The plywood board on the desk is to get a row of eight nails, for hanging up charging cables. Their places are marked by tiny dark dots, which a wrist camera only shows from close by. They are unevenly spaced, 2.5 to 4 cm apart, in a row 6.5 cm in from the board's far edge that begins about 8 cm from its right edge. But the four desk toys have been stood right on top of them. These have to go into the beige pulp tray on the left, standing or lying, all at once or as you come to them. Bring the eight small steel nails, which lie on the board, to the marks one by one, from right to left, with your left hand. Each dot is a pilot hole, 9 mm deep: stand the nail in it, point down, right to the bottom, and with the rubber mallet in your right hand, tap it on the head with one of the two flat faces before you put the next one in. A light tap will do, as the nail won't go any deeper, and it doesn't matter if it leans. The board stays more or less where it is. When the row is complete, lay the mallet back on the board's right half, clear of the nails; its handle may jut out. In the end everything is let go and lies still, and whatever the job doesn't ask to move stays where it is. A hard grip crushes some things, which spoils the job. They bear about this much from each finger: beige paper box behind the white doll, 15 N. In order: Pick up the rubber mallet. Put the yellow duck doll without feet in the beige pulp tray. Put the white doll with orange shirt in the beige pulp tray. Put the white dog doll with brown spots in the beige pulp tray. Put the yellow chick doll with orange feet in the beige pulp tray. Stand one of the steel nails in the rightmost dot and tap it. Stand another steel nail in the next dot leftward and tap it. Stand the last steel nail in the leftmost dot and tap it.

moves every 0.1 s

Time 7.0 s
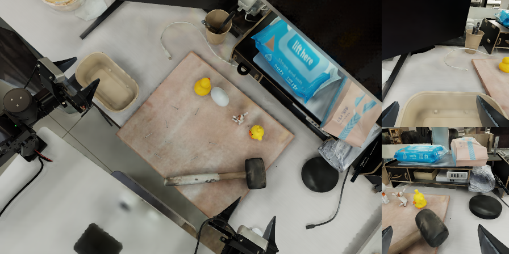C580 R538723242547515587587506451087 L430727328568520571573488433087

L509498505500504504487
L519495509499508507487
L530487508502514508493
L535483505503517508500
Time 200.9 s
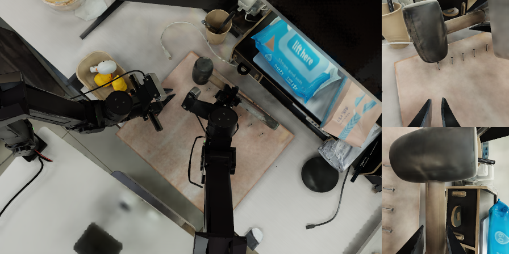C580 R521738319515551584533417545020 L485744317581540543547500412012

R498525498499501499490
R499517498
R500507498
R500507496
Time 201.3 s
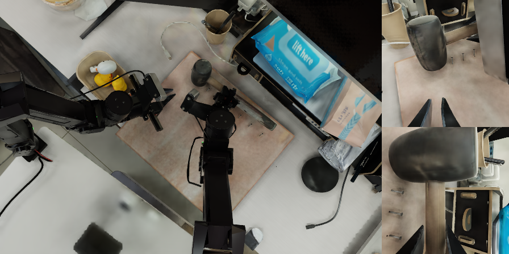C580 R520741320516551585533416544020 L485744317581540543547500412012

R502493497
R504479498
R503482497
R503489499
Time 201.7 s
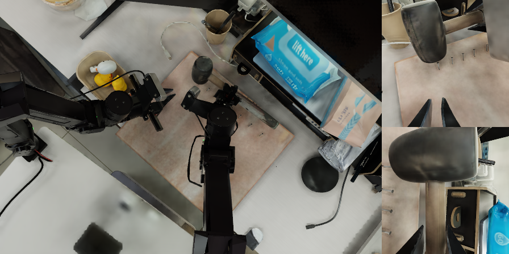C580 R521736320516551585532416544020 L485744317581540543547500412012

R502500497
R501503497
R501502497
R501501497
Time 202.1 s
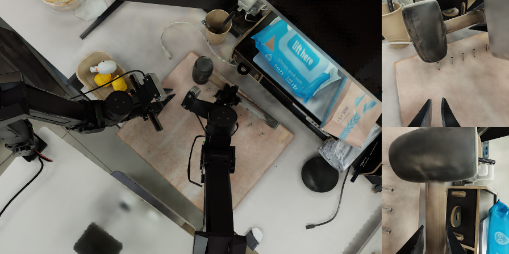C580 R521736320516552584532417545020 L485744317581540543547500412012

R501501498
hold
hold
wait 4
R500497491496500503490
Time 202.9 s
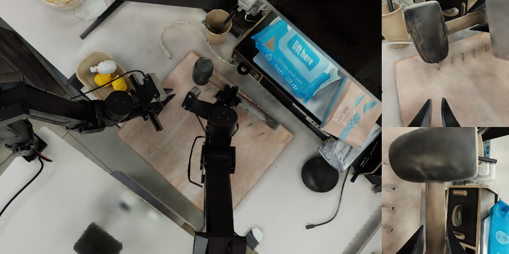C580 R521737319516552584533417546020 L485744317581540543547500412012

R499494482491501507490
R497496473487501511490
R497501469484501514490
R497506465482500515490
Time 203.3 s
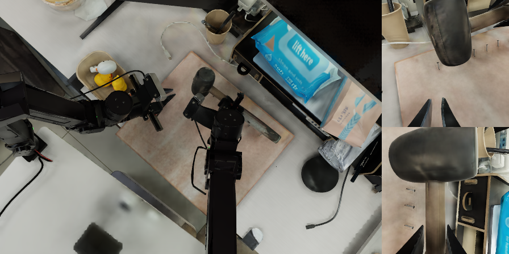C580 R521734309510567573543430558020 L485744317581540543547500412012

R496508463482500515490
R494508462482500515490
R494507461482500515490
R493506461482500516490
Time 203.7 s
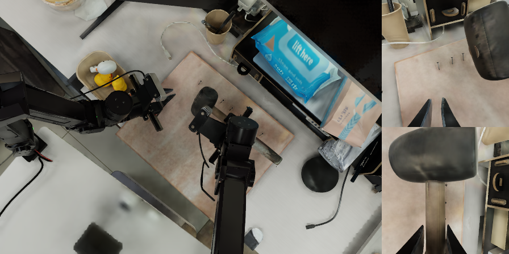C580 R522736295499582557553452569020 L485744317581540543547500412012

R492507460481500516490
R492507460481500517490
R491507458480500517490
R490506458481499517490
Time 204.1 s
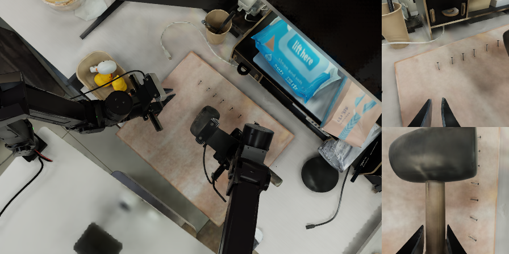C580 R522737283488590541561474575020 L485744317581540543547500412012

R489506457481499517490
R488506456480499518490
R487506455479499519490
R486509456479499520490
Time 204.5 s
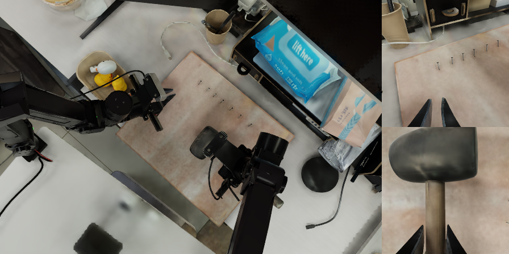C580 R522738268472594520564503577020 L485744317581540543547500412012

R486509457479499520490
R486511464479500520490
R485512469480500520490
R484514477481500520490
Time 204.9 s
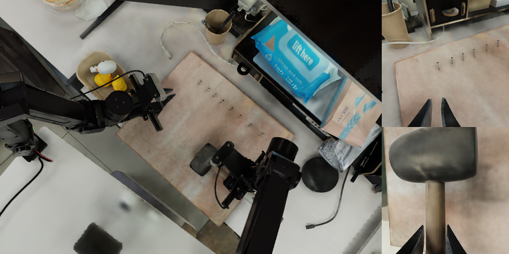C580 R522743258458591500562528573020 L485744317581540543547500412012

R484514481482500520490
R485511487488501515490
R486508489492501511490
R487505490494501508490
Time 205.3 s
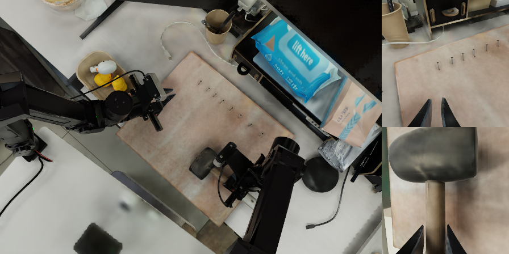C580 R522748257451587493560539570020 L485744317581540543547500412012

R487506490494501508490
R487504491494500507490
R487503492494500507490
R487502492495500507533
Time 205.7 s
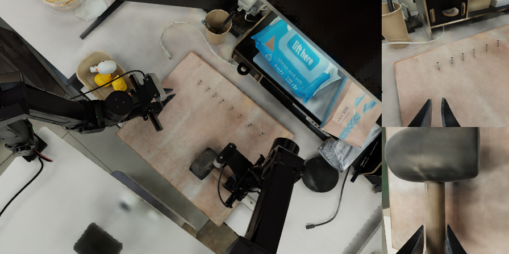C580 R522749256450586493560540570023 L485744317581540543547500412012

R487501492495500507533
R488501491494501507526
R490501488493501506507
R492500490495500504500
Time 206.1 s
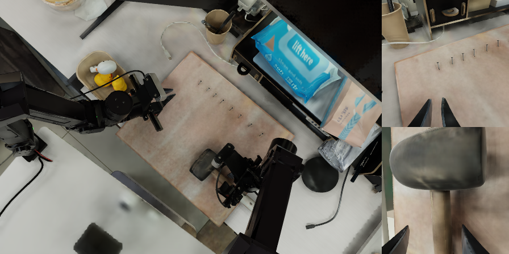C580 R519749255447584491558544569052 L485744317581540543547500412012

R495499494497500503500
R497500497
R499500498
R504493500
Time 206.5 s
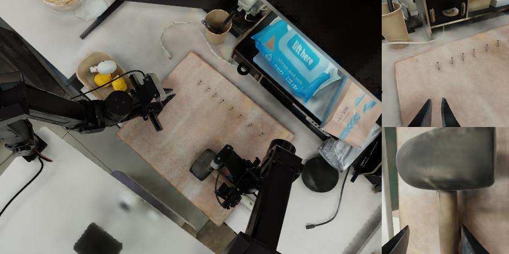C580 R518749254445583490557546567052 L485744317581540543547500412012

R509486501
R515476502
R519470501
R514463499
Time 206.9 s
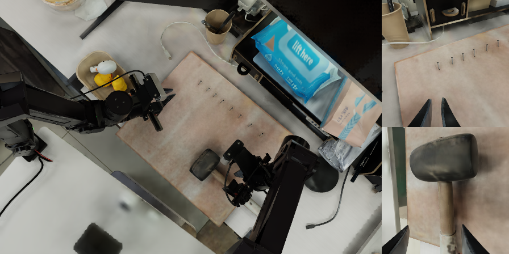C580 R524739256445583491558546567052 L485744317581540543547500412012

R507459497
R502474496
R500490496
R501499497
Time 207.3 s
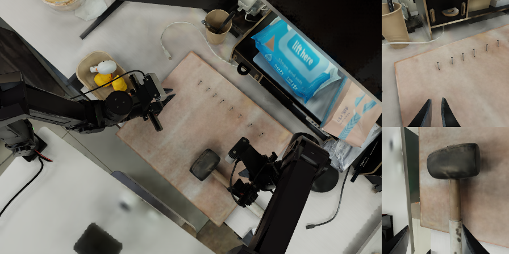C580 R525731256444582490557547567052 L485744317581540543547500412012

R502499498
R502499498
R502500498
R501500499
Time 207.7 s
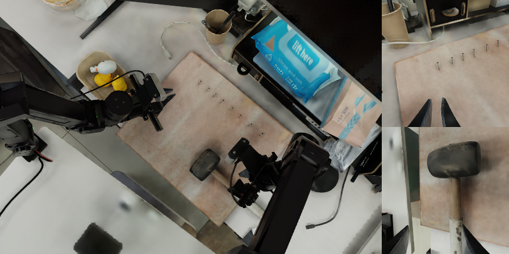C580 R525731256444582489557547567052 L485744317581540543547500412012

hold
hold
hold
hold
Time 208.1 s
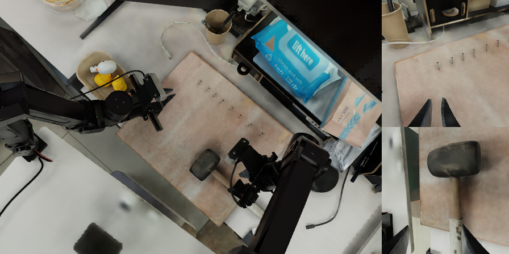C580 R525731256445583489557547567052 L485744317581540543547500412012

hold
hold
hold
hold
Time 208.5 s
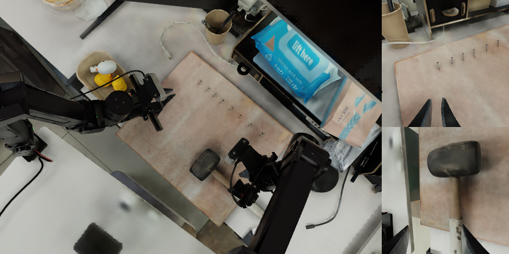C580 R525731256445583489557547567052 L485744317581540543547500412012

hold
hold
hold
hold
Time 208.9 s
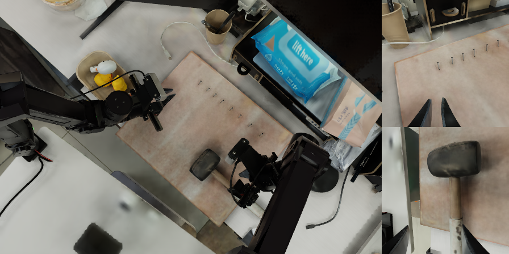C580 R525731256445583489557547567052 L485744317581540543547500412012

done
